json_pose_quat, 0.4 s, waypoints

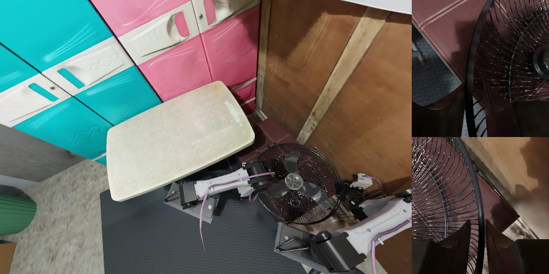R 341 -409 -296, 79 21 -58, 13 -98 -17, 17. L 264 21 -302, 83 3 -56, 18 -96 20, 20. Camera -7 -12 730, 37 35 -86, 35 -91 -22
{"right": {"position": [0.341, -0.409, -0.296], "rotation": [0.106, -0.887, -0.018, -0.448], "gripper": 0.017}, "left": {"position": [0.264, 0.021, -0.302], "rotation": [0.048, 0.875, 0.126, 0.465], "gripper": 0.020}}

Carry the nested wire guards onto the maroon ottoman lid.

{"right": {"position": [0.333, -0.401, -0.290], "rotation": [0.114, -0.887, -0.014, -0.448], "gripper": 0.046}, "left": {"position": [0.259, 0.021, -0.293], "rotation": [0.046, 0.883, 0.118, 0.453], "gripper": 0.046}}
